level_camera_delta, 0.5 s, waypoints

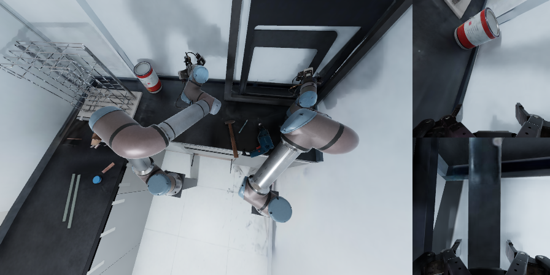R 625 742 680, 41 28 87, -91 8 41, 76. L -188 665 713, -39 56 74, -10 -82 57, 87. Camera 954, -9 94 32, 100 9 0

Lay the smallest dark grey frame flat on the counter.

R499499502500500500460 L500500500499500500500
